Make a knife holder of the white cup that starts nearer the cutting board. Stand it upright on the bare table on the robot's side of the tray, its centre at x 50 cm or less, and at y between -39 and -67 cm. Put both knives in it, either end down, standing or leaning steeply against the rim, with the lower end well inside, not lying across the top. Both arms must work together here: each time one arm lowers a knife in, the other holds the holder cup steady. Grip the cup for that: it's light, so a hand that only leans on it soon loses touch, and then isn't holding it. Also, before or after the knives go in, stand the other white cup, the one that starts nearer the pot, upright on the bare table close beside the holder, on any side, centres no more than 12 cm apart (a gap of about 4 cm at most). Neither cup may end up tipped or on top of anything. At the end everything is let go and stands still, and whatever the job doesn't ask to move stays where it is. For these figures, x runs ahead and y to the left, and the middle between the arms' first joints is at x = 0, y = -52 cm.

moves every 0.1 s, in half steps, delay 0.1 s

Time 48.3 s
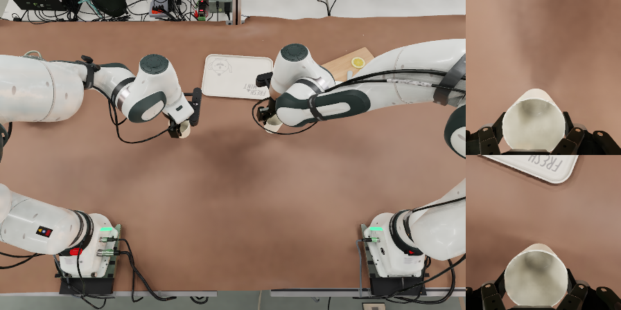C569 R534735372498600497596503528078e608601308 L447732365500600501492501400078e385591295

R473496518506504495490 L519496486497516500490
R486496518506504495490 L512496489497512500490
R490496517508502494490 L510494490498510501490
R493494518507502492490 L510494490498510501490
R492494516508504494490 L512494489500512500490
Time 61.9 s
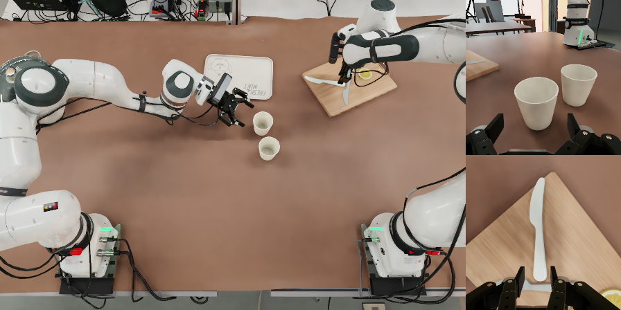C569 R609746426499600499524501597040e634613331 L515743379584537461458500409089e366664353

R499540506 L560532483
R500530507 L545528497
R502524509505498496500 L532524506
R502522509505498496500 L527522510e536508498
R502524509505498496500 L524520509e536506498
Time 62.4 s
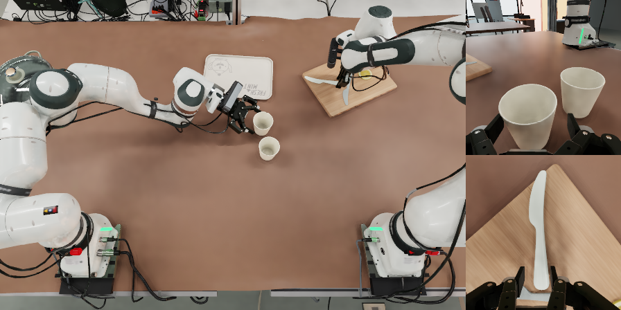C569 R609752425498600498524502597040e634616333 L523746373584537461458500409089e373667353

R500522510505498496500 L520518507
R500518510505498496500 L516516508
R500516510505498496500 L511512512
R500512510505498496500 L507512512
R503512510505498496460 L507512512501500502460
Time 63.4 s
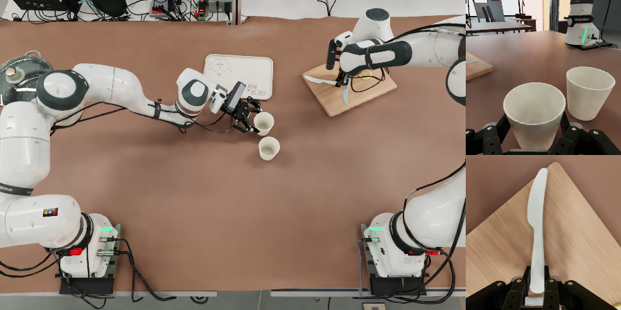C569 R609754426500600500522500597022e633617334 L526747374585537461459500409071e377667353

R501508502500502500478 L496508501
R500508500 L496508501
R502508499 L496506501
R502508499 L496506501
R502508499 L496506501
R500488500 L496506501
R500470500 L496506501
R502440499 L496506501
R502410499 L496506501
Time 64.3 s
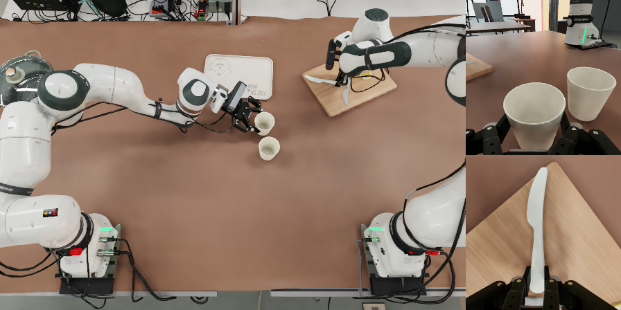C569 R609753427500600501523499597022e633617334 L527747374584537461458500409071e377667353

R501404494 L496506501
R500388487 L496506501
R497384482 L496506501
R494388479 L496506501
R493412478496500505490 L496506501
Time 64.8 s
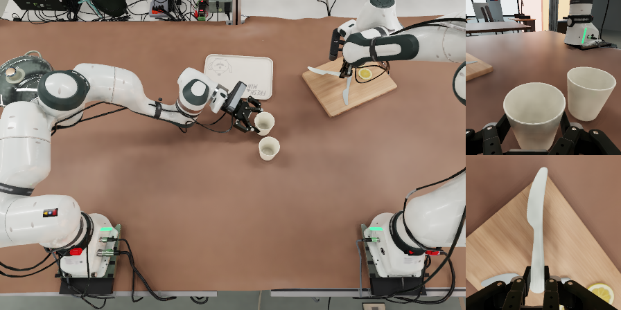C569 R610741429503600502523497597022e633612330 L527747374584537461458500409071e377667353

R492424476495500506490 L496506501e506488498
R494434475495500506490 L496506501e507486500
R492438473493500508490 L496506501
R494438475495498506490 L497506500
R492440476495498506490 L497506500
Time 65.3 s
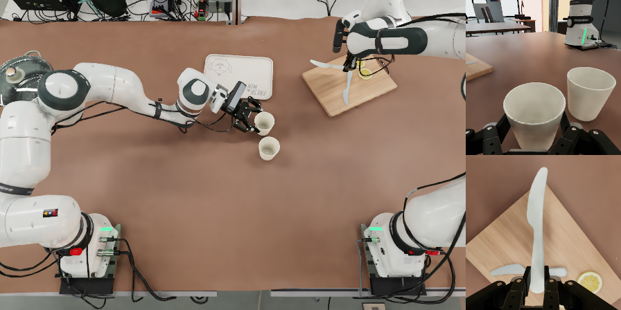C569 R610732429503600503524497597022e632608326 L527747374585536461458500409071e378667353

R492450476495498506490 L497506500
R491452474493498508490 L497506500
R492454476493498508490 L496506501
R490452477493496508490 L497506500
R490450477495496506490 L497506500
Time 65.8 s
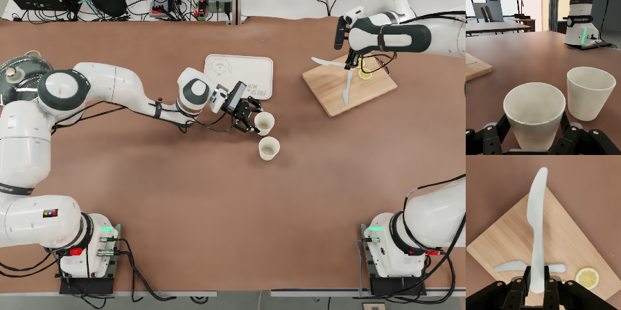C569 R610728429503600503525497597022e632607324 L527747374584537461458500409071e378666353

R490452477495496506490 L497506500
R490458477495496506490 L497506500
R490462477493496508490 L497506500
R490466477493496508490 L497506500
R490468477493496508490 L497506500
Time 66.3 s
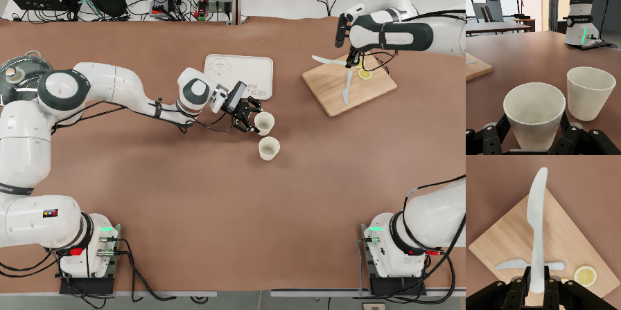C569 R610726429504600503525497597022e632606323 L527747374584537461458500409071e378666353

R490468477495496506490 L497506500
R490468477495496506490 L497506500
R494470482496498505490 L497506500
R498478487 L497506500
R500492490 L497506500
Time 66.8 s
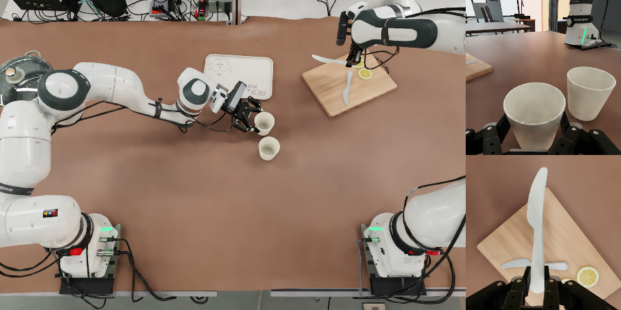C569 R609722427501600500524499597022e633605321 L527747374584537461458500409071e378666353

R500502493 L497506500
R500510493 L497506500
R501510494 L497506500
R500506497 L497506500
L497506500
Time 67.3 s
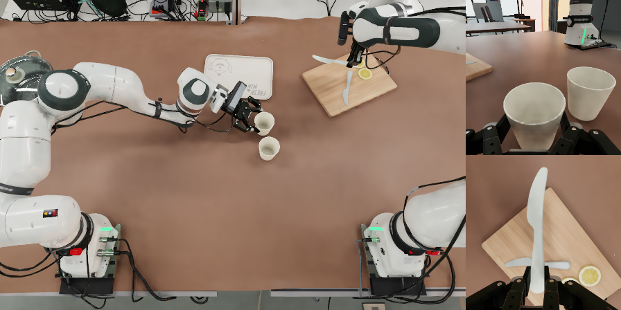C569 R609722426501600499523500597022e633604320 L527747374584537461458500409071e378666353

R499500506 L497506500
R499498506 L497506500
R501500504 L497506500
L497506500
L497506500
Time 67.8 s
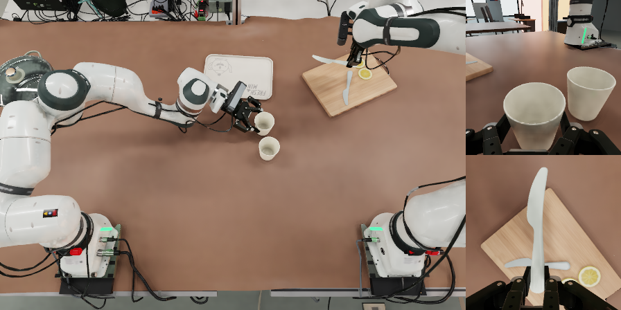C569 R609722426501600500523500597022e633604320 L527747374584537461458500409071e378666353

L497506500
L497506500
R496500498498502501490e500500500 L497506500
R487502492498506504490e496498498 L497506500
R471504481496516508490e492498496 L497506500
R453506470493526510490e487496492 L497506500
R435506459490536513490e479492488 L497506500
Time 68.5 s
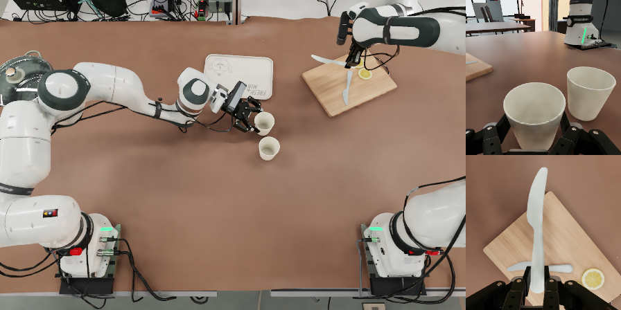C569 R607722425497600499527502596022e633604320 L527747374584537461458500409071e378666353

R418504446485546516490e474490485 L497506500
R405502436482554519490e467488479 L497506500
R398498426477562520490e466484475 L497506500
R390494420473568520490e464484472 L497506500
R383490413466574521490e465482469 L497506500
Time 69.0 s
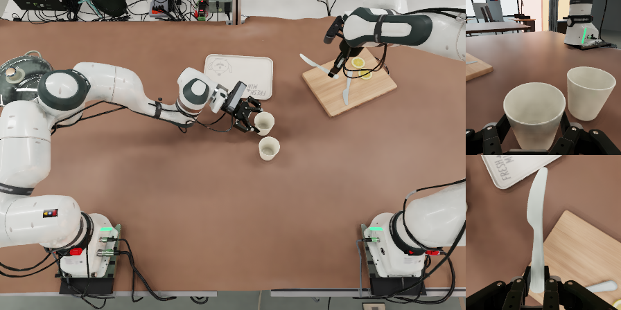C569 R589724415480598491555518582022e629603318 L527747374584537461458500409071e378666353

R376484410461578521490e465482466 L497506500
R371478407455580523490e465482463 L497506500
R371472407451582524490e467482462 L497506500
R371466407445584523490e470480460 L497506500
R373458410440584523490e473480458 L497506500
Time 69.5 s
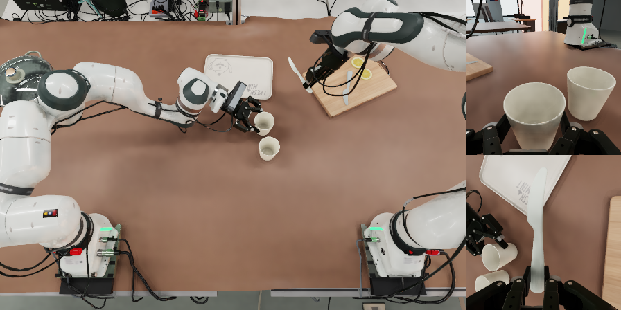C569 R563721400455588483580547536022e622600313 L527747374584537461458500409071e378666353

R376452413435584523490e477480455 L497506500
R379446418434582525490e478480454 L497506500
R384442424429580525490e483482453 L497506500
R392438428426576525490e487482455 L497506500
R399436435426570525490e491482457 L497506500
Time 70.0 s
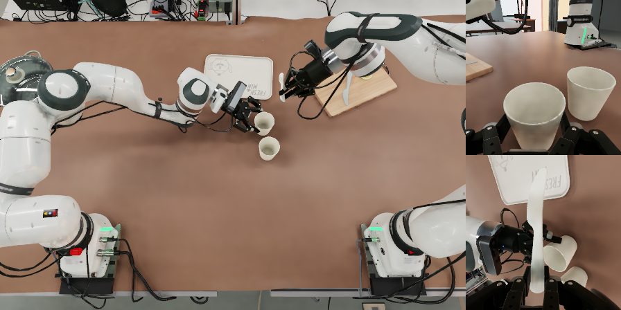C569 R538713386430570483571563467022e618597306 L527747374584537461458500409071e378666353

R410434442426566525490e493484458 L497506500
R419434451428560527490e496484461 L497506500
R428434457428554527490e497486462 L497506500
R437436462432548526490e499488466 L497506500
R446440468436544525490e502488469 L497506500
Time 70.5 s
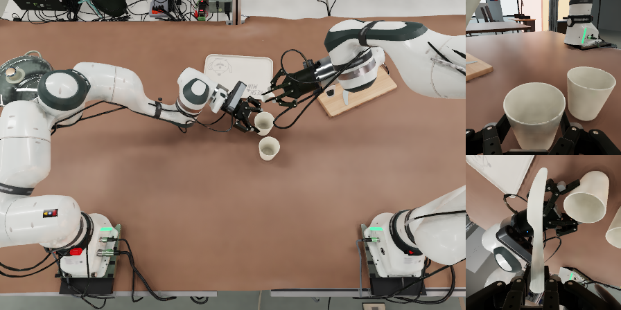C569 R521703378413549490534544417022e616595300 L527747374584537461458500409071e378666353

R454446472442538523490e504488472 L497506500
R461450474451530521490e506490475 L497506500
R469456478459524518490e506492478 L497506500
R475462484466518515490e505494484 L497506500
R482468486477510512490e503496488 L497506500
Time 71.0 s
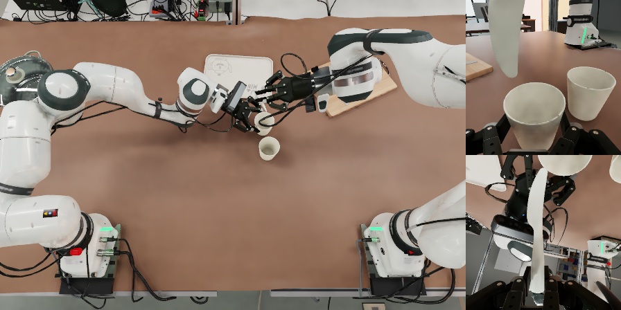C569 R514696374406535499508518402022e616593296 L527747374584537461458500409071e378666353

R486474488486504508490e503496490 L497506500
R488478491492500506490 L497506500
R488482491494498505490 L497506500
R488482491494498505490 L497506500
R488482491495498504490 L497506500
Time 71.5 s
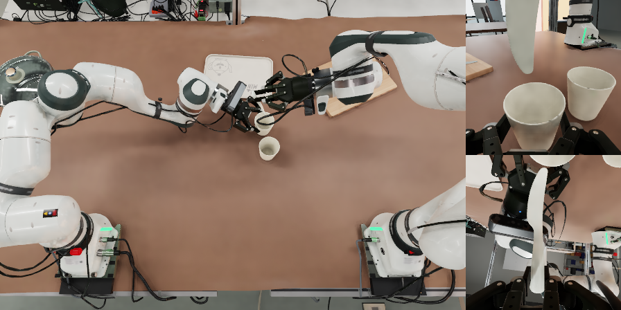C569 R514695374405533501503511401022e617593295 L527747374584537461458500409071e378666353

R490486493 L497506500
R492490496 L497506500
R496494498 L497506500
L497506500
L497506500
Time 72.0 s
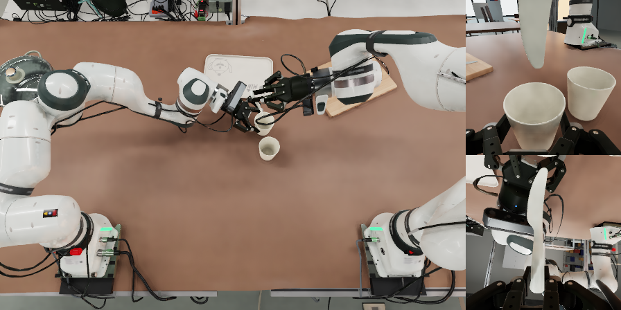C569 R512692373405531499504509401022e617593294 L527747374584537461458500409071e378666353

L497506500
L497506500
L497506500
L497506500
R507520502 L497506500
R515536504 L497506500
R522562503 L497506500
R526584505 L497506500
R520598507 L497506500
R514604509 L497506500
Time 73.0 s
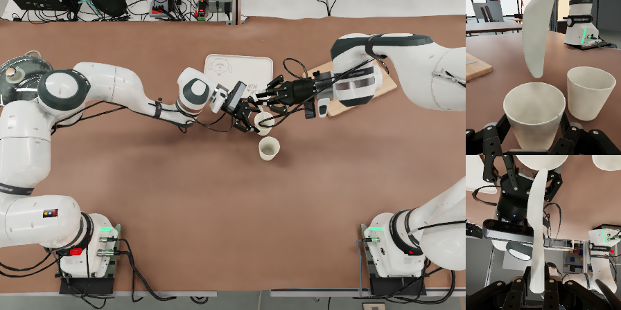C569 R515699372405532499504508400022e615594296 L527747374584537461458500409071e378666353

R508604511 L497506500
R504602512 L497506500
R501590514 L497506500
R498576517 L497506500
R496562521 L497506500
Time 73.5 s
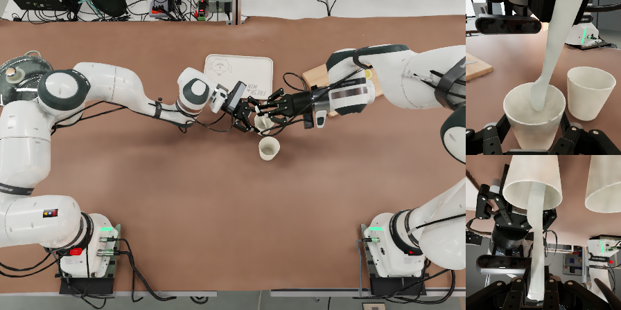C569 R518715371405532499504507400022e608599304 L527747374584537461458500409071e378666353

R493552520 L497506500
R493538520 L497506500
R493526518 L497506500
R495518516505500504518 L497506500
R495516516505500504518 L497506500
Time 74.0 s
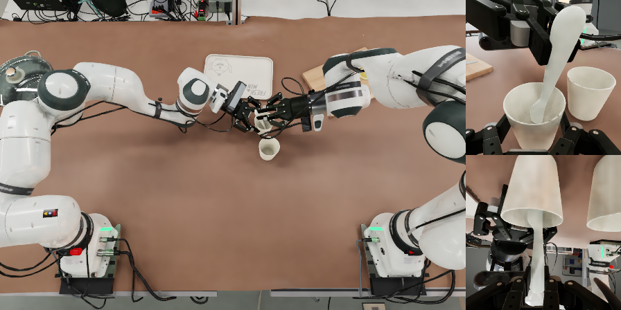C569 R518721372405532498504507400022e605602308 L527747374584537461458500409071e378666353

R496514515504500502518 L497506500
R496516515506500501511 L497506500
R518506514 L497506500
R538496514 L497506500
R564486515506500498500 L497506500
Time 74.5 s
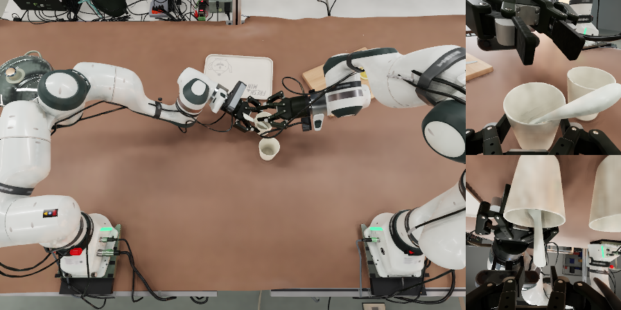C569 R518721373405531499504508400040e605602308 L527747374584537461458500409071e378666353

R584478510506496495500 L497506500
R596468501508494494500 L497506500
R601466505513492488500 L497506500
R600470508517490482500 L497506500
R597476513519490478500 L497506500
